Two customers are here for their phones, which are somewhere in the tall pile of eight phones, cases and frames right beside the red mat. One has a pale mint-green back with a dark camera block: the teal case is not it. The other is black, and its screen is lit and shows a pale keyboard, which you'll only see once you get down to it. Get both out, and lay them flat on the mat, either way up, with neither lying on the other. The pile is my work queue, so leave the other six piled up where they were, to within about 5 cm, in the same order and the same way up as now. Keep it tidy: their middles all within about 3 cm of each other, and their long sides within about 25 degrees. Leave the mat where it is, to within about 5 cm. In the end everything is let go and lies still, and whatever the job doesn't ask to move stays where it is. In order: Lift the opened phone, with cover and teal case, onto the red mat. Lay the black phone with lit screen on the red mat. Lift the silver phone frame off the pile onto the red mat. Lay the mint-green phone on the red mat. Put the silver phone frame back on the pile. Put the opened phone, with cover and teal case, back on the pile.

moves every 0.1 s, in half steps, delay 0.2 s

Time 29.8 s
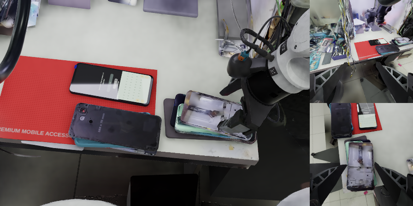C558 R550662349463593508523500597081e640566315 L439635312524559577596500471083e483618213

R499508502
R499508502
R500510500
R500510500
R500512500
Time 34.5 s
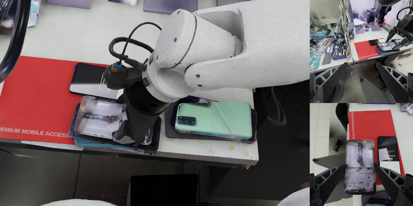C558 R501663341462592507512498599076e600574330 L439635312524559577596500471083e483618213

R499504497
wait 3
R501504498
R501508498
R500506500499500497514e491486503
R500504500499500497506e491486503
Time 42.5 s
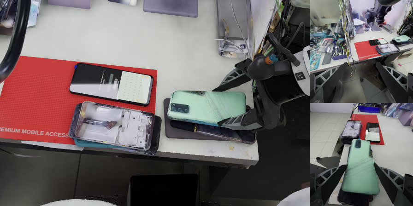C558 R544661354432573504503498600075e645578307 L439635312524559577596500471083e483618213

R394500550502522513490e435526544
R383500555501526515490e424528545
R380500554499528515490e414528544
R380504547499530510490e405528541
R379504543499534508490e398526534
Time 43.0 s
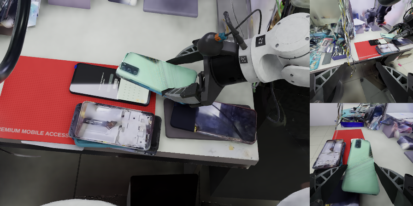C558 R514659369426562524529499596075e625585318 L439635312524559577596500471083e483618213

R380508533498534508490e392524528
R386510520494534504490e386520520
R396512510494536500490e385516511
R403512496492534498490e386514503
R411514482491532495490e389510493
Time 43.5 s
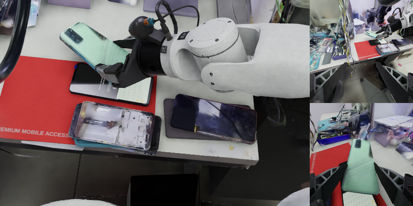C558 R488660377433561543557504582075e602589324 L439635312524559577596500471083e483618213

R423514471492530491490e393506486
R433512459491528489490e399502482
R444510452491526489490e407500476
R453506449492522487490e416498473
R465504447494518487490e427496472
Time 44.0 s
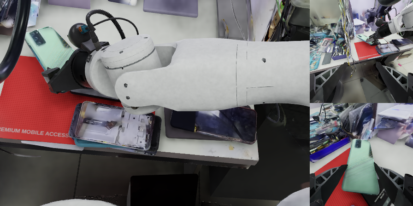C558 R470662369452569554578505563075e576590321 L439635312524559577596500471083e483618213

R472502451493516489490e441494475
R480502458495512490490e450494478
R487500468498508493490e464496482
R492500480499506496490e480498489
R498502493e489500494
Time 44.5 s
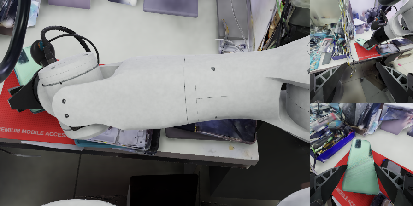C558 R463663358466576555586501552075e562589316 L439635312524559577596500471083e483618213

R499502497
hold
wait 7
R502516501e499506496
R504546501e494518486
R504554499e493520483
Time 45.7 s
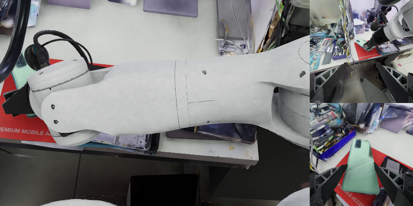C558 R463664357467576556586500551075e560589314 L439635312524559577596500471083e483618213

R504532499e497512491
R500508500
hold
hold
hold
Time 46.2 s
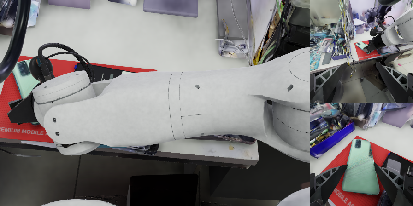C558 R464671357467576556586500551075e559592312 L439635312524559577596500471083e483618213

hold
R500502500
R500506500
R500504500500500500514
R500502500500500500508
R500500500500498500507
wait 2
R504502501
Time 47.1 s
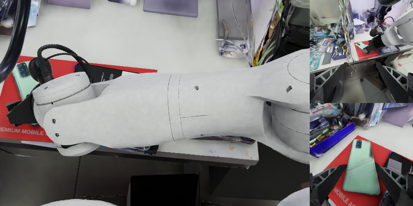C558 R463671357467576555586500551081e559592312 L439635312524559577596500471083e483618213

hold
R502488501
R502476501
R499468502
R498468499
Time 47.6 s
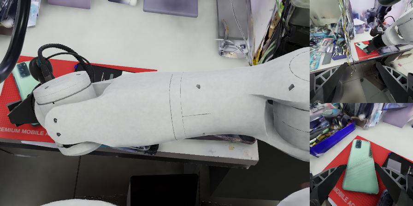C558 R464669357467576555586500551081e560592313 L439635312524559577596500471083e483618213

R498470499e509502505
R498482499e506506500
R499496496
hold
hold
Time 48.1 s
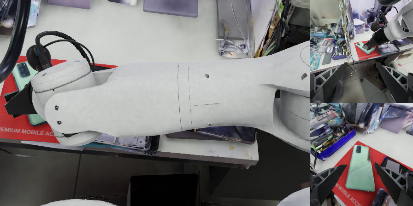C558 R464663358467576556586500552081e561591315 L439635312524559577596500471083e483618213

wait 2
R500500500500496500500e504500501
R497496503502484501500e517496512
R498490506504468499500e534490526
R508486502506454496500e552482536
R524488491503446490500e566474542
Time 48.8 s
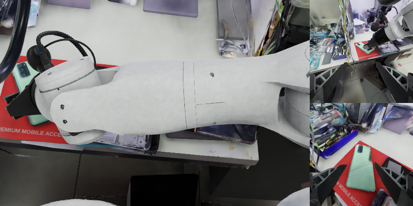C558 R463663357458576550576499565081e568589318 L439635312524559577596500471083e483618213

R545492477500442487500e578466544
R570494466495442482500e586462540
R594498457493444477500e588458535
R606496452491450476500e586456528
R614498453490458474500e580458520
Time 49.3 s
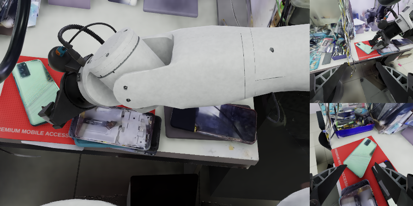C558 R477662350451583525538495592081e584582326 L439635312524559577596500471083e483618213

R608496457489468475500e568462511
R586494467492478480500e553470507
R554496482495488488500e532480504
R521498492499494496500e515492501
R507500498
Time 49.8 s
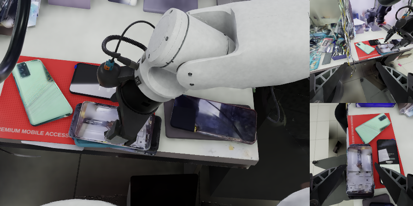C558 R500661340463593507513498599081e599575330 L439635312524559577596500471083e483618213

hold
hold
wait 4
R502504501
R502506501
R502510501
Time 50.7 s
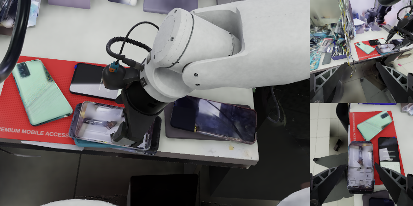C558 R500661340463593507512498599081e599573330 L439635312524559577596500471083e483618213

R501510503e486470506
R501510503e483462507
R501506509
R501508504
R499508502
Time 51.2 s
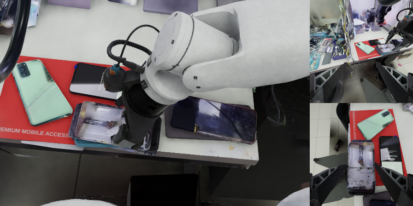C558 R501663340463593506512498599081e598570331 L439635312524559577596500471083e483618213

R499510502e487482502
R498510499e484478503
R501508504
R499508502
R498504499500500500460
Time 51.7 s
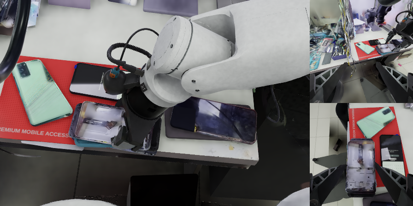C558 R501665340463593506512498599081e596568331 L439635312524559577596500471083e483618213

R498502499500500500460
R497502501500500500460
R497502501500500500460
R498502499500500500460
hold
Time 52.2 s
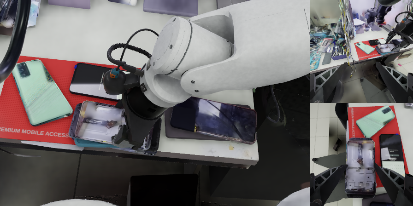C558 R501666341463593506512498599076e596567331 L439635312524559577596500471083e483618213

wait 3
R500490500
R500478500
R500480500
R501488504
R501494503
R501494504
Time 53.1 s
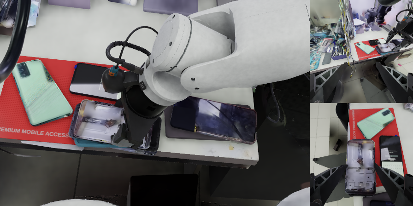C558 R501664340463593506512498599076e596567331 L439635312524559577596500471083e483618213

R501494504
R501494504
R501496503
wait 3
R508500502e511502499
R534500513497500503490e540508498
R566500523496502505490e576514491
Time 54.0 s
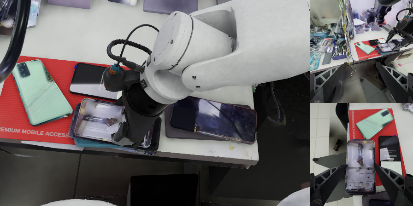C558 R502663341463593506512498599076e602567330 L439635312524559577596500471083e483618213

R599502532496504505490e605518481
R619504528e622518468
R637506525497504501490e626518455
R640504516498504499490e619514444
R630504508499504497490e603508441
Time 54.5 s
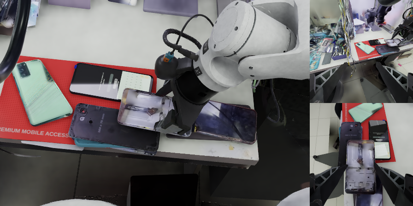C558 R527663349460592505513500599076e621569325 L439635312524559577596500471083e483618213

R602504502499504496490e577504449
R564504496e545504466
R525502495e519502485
R503502497
hold
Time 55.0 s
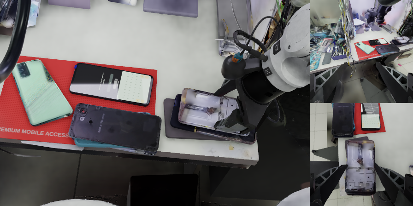C558 R549664350463593506516500599076e639571315 L439635312524559577596500471083e483618213

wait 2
R499508497e497504501
R500520500e495510503
R500526500e493510502
R503518499e495506503
R501506498
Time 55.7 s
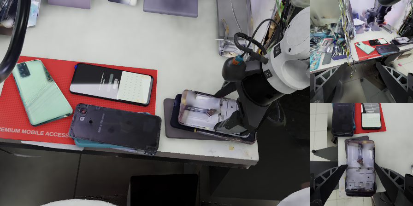C558 R549666350462593506515500599076e639572315 L439635312524559577596500471083e483618213

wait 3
R502506501
R501508498
R501506498500500500514
R501504498500500500506
R501504498498500499505
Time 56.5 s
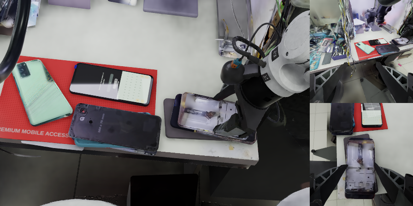C558 R549667350463593506515500599078e639572315 L439635312524559577596500471083e483618213

hold
hold
hold
R502490501
R502476501
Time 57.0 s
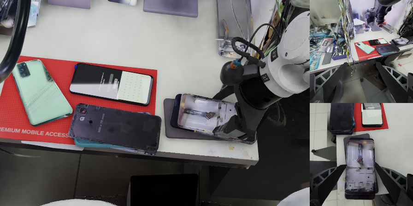C558 R549667350463593506515500599081e639572315 L439635312524559577596500471083e483618213

R499470502
R499478504
R499490502e499486504
R499496502e499488504
hold
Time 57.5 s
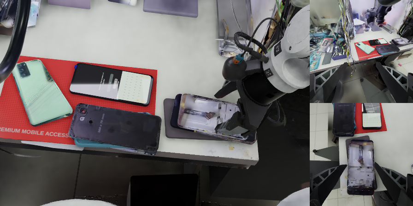C558 R549664349463593505516501599081e639571315 L439635312524559577596500471083e483618213

hold
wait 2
R487498502e492502506
R453500504502500501500e467506523
R408504504e434512542
R374508493501502503500e403518553
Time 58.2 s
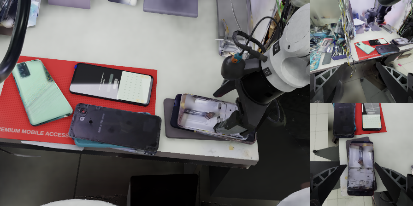C558 R542663350463593506516500599081e631571319 L439635312524559577596500471083e483618213

R356506483e385520549
R357506468e378520540
R368502459499498497500e381518529
R396500458e402512517
R435500473e439508507
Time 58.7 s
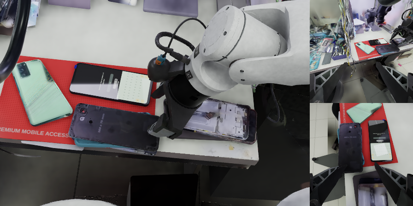C558 R508664343462592506516500599081e611574328 L439635312524559577596500471083e483618213

R476502490e474504502
R497504501
hold
hold
hold
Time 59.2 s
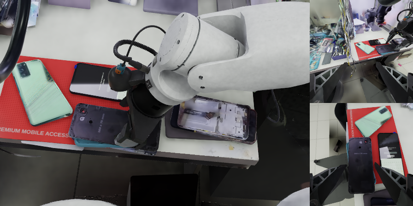C558 R502664341462592506516500599081e601574330 L439635312524559577596500471083e483618213

R502508501
R502514501
R503516499e486482506
R501514498499498497500e483474507
R504510508
R503510505
R501510503
